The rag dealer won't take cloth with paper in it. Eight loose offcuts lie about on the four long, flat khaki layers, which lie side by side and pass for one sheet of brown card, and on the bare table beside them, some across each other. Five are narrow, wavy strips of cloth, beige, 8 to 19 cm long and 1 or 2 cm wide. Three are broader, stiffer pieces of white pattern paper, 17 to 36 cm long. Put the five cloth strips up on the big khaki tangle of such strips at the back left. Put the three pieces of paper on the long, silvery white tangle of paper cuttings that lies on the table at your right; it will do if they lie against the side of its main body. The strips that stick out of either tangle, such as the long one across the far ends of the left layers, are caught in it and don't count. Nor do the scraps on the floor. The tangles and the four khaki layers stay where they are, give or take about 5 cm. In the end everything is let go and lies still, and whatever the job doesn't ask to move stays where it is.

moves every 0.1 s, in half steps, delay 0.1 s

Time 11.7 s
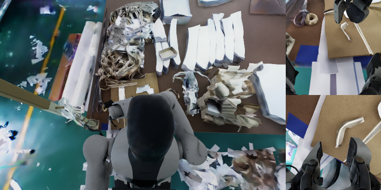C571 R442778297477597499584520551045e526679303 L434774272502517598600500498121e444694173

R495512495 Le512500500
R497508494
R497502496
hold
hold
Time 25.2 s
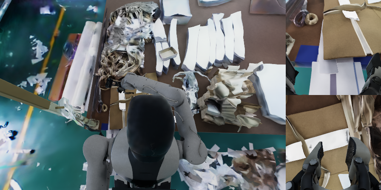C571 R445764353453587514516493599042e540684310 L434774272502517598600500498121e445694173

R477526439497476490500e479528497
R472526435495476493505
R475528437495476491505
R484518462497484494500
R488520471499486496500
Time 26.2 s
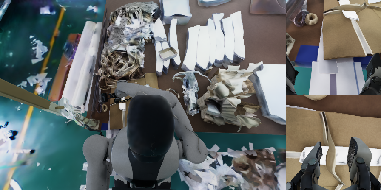C571 R438776333462592496484498599046e532694307 L434774272502517598600500498121e445694173

R495516491499494496500
R497514492500494498500e495528497
R497512492498494498500e500530498
R494510489496496501500
R497510492498496498500
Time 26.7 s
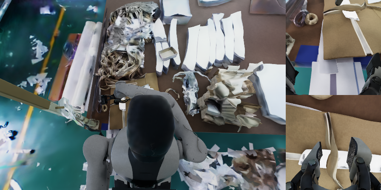C571 R437780331464593494479499598046e530698306 L434774272502517598600500498121e445694173

R497510490
R497506494
hold
hold
hold
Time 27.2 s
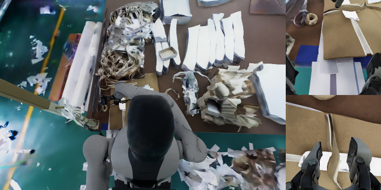C571 R437781330465593492477499597046e528700306 L434774272502517598600500498121e445694173

R500504498
R499510496
R499512494
R499512494500498500500
R499512496e504522499
R501512496e506524499
R499512496
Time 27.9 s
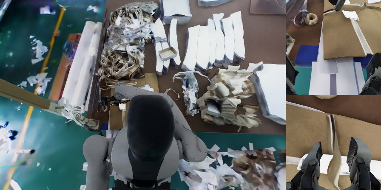C571 R437784329466594492476499597046e528702305 L434774272502517598600500498121e445694173

R502512500
R500512502
R500514500
R500514500
R500510498e502522498
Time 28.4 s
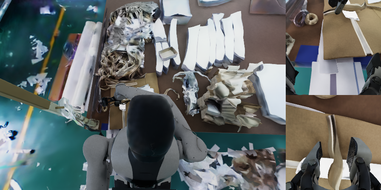C571 R437787329465593492476500597046e528705305 L434774272502517598600500498121e445694173

R500510500e504524497
R500512498
R500500500
R500500500
hold
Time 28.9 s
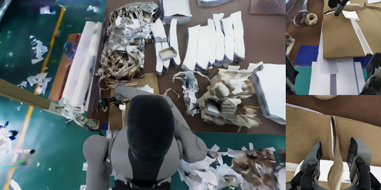C571 R437788329465593492476500597046e528708304 L434774272502517598600500498121e445694173

hold
R500500500500500500460
R502498500500500500460
R502500500500500500467
R502500502500500500487
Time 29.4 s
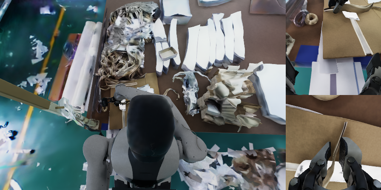C571 R436788329465593492476500597009e528708304 L434774272502517598600500498121e445694173

hold
hold
R507486503
R513472504
R524442509e539484521
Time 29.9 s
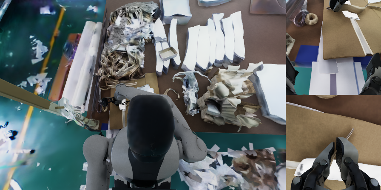C571 R437787329465593491476500597002e530707305 L434774272502517598600500498121e445694173

R532418511e552474525
R534402513
R539398515
R541396516
R539394517
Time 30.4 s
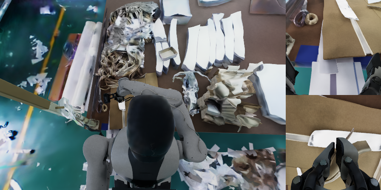C571 R445769330466593491476501597002e540700310 L434774272502517598600500498121e445694173

R522434511
R507476507
hold
hold
hold
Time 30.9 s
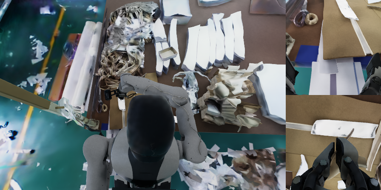C571 R450756332465593492476500597002e546693312 L434774272502517598600500498121e445694173

hold
hold
hold
hold
hold
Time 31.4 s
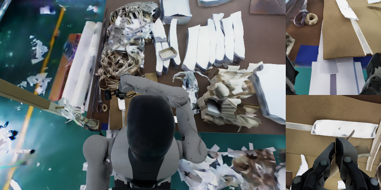C571 R450756332465593492476500597000e546693312 L434774272502517598600500498121e445694173

hold
hold
hold
hold
hold
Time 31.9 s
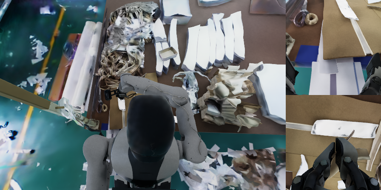C571 R450756332465593492476500597000e547693312 L434774272502517598600500498121e445694173

R501480520503508508500
R504460542504516516500
R509442563507524521500
R511436573508528525500
R511432575508528527500
R513432575508528525500
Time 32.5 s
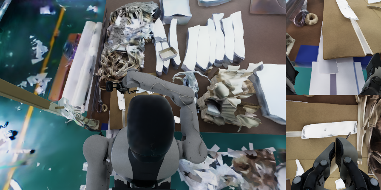C571 R451744345450586504494492600000e555692313 L434774272502517598600500498121e445694173

R512436569507526523500
R510440567507524523500
R509450563507522521500
R509458561505520520500
R509466561505520520500
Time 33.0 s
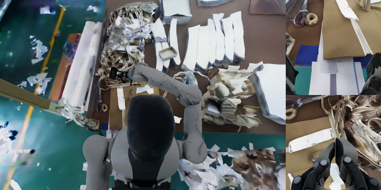C571 R453730362436574522519488597000e563691313 L434774272502517598600500498121e445694173

R512474567505522520500
R512482567505520518500
R512488569505520518500
R510494571505520520500
R510500571505522520500
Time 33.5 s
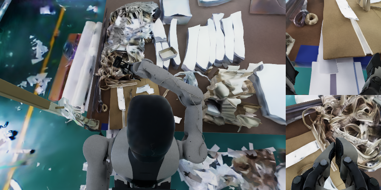C571 R455723379430561537538487592000e566693313 L434774272502517598600500498121e445694173

R512504569503522518500
R510504567503520518500
R508504568505520518500
R506504568505520518500
R506504568505518520500
